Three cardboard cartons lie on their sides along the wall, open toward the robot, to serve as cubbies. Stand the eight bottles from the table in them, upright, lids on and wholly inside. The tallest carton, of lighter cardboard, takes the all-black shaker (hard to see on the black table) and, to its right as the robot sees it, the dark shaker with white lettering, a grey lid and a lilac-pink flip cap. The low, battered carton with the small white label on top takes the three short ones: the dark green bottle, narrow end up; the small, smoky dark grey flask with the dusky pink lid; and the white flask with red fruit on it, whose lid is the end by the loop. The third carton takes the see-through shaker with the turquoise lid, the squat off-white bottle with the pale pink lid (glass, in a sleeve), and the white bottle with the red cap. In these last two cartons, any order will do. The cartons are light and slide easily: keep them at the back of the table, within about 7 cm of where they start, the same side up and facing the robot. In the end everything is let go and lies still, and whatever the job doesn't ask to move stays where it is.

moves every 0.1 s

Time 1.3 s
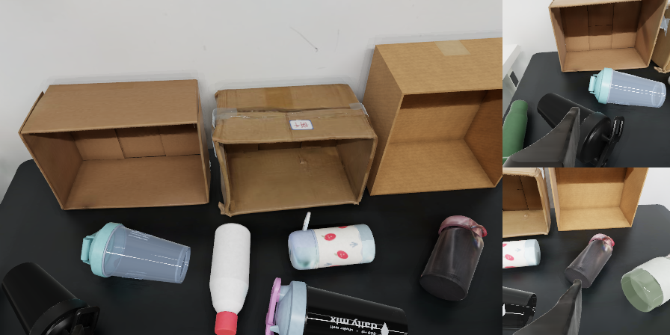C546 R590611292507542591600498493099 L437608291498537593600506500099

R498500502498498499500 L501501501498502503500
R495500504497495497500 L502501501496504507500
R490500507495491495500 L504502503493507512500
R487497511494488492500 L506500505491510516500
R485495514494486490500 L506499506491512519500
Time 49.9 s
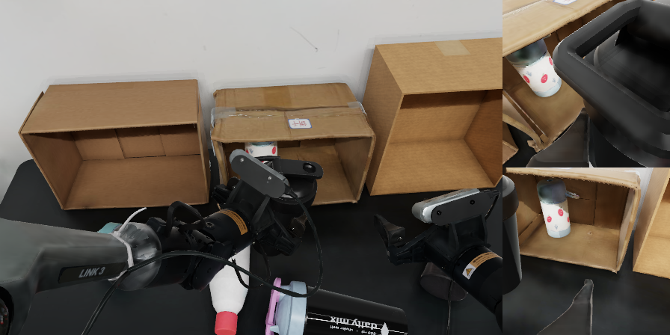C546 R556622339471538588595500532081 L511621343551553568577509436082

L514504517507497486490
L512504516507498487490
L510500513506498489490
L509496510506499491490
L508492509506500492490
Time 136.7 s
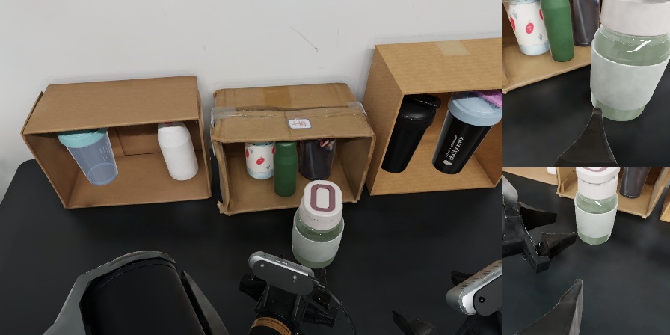C546 R556622305461557572588500548098 L519641327538537585591500459063

R497496502
R498497502
R498497502
R498497502
R499497502
R499498502
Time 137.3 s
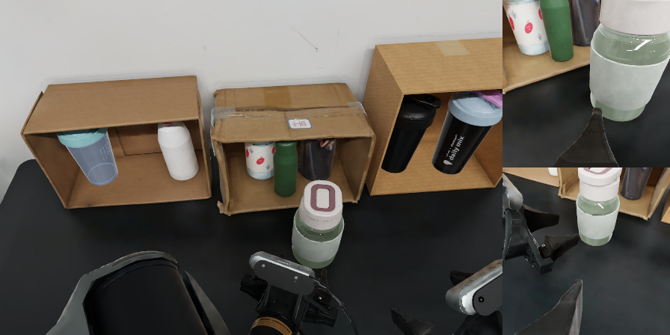C546 R555622305461557572588500548098 L519641327538537585591500459063

hold
hold
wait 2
L500500500500500500535
L500500500499500500535
L500500500499500500522
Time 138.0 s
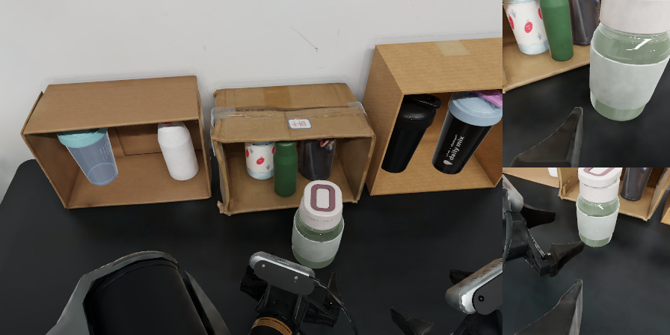C546 R555621306460557572588500548098 L519641327538537585591500459094

hold
L500498500
L500498500
L500498500
L505500509502501498500
L510502518504501498500
L514504527506500497500
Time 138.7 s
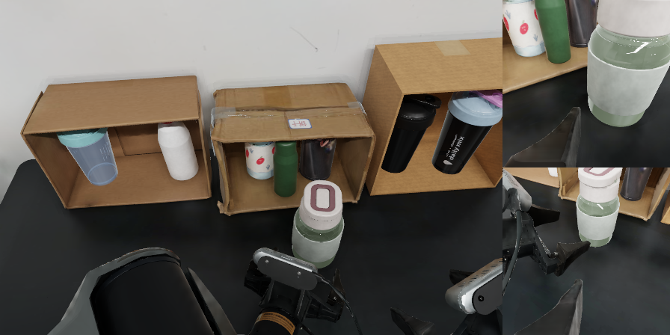C546 R555621306461557572588500548098 L522642330539535585591499458098

L513505529506500498500
L511505527505500498500
L509504522505500499500
L507504518504500499500
L506503515504500499500
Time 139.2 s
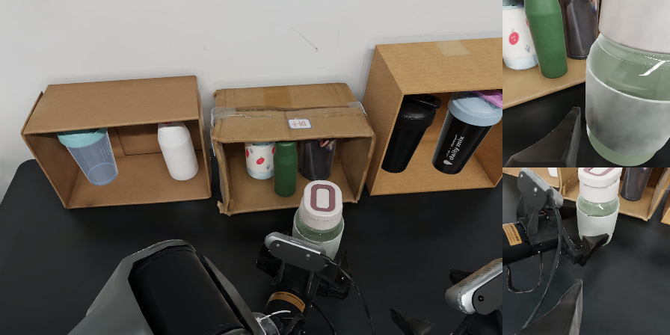C546 R555621306460557572588500548098 L526644339540530587591499459098

L504502513504500499500
L503501511504500499500
L503501510504501499500
L503501510504501499500
L503501510504500499500
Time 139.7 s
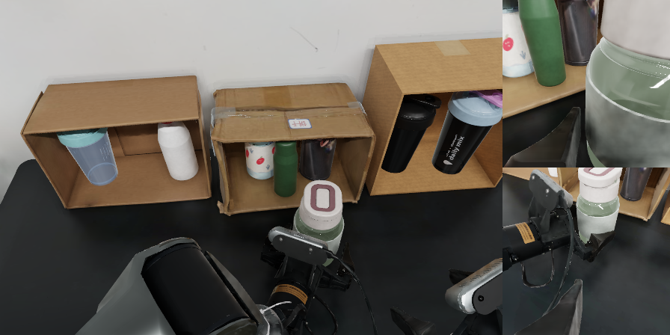C546 R555621306460557572588500548098 L528645344541526588591499458098

L502501508503500499500
L501501505
L499500503
L499500502
hold
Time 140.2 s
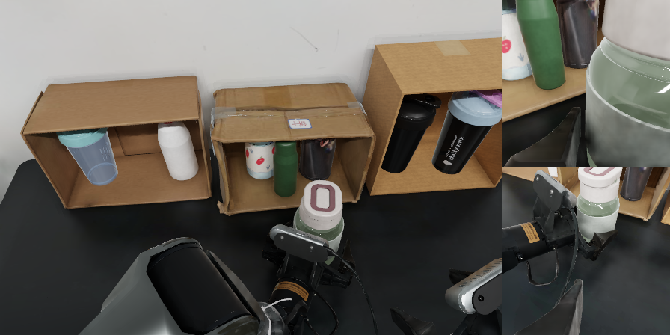C546 R555621306460557572588500548098 L528645345541525588591499458098

hold
hold
hold
hold
hold
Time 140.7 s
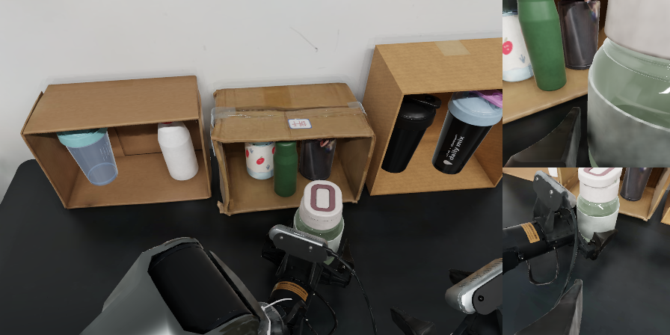C546 R555621306460557572588500548098 L528645346541524588591500458098

hold
L500500500500500500470
L500500500500500500470
L500500500500500500482
L500500499500500500483
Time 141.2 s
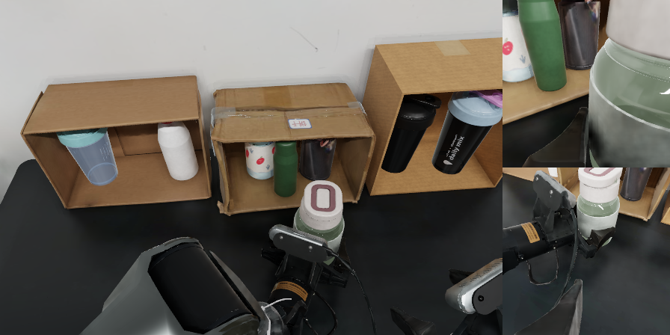C546 R555621306460557572588500548098 L528645346541524588591500458085

L500500499500500500483
L500500500500500500483
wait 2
L499489499
L498479499499499500490
L489470500498499501490
L482462502499498500490
L470460507501497498490
L463462510503496497490
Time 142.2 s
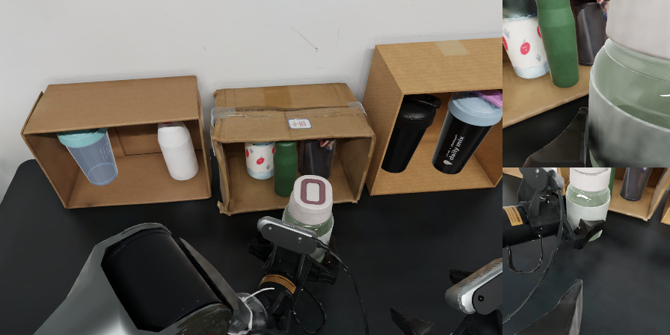C546 R555621306460557572588500548098 L521641345538532587591501459085

L462466510504496497490
L462470509504497496490
L462471509504498496490
L462470510505498496490
L461470511506497496490
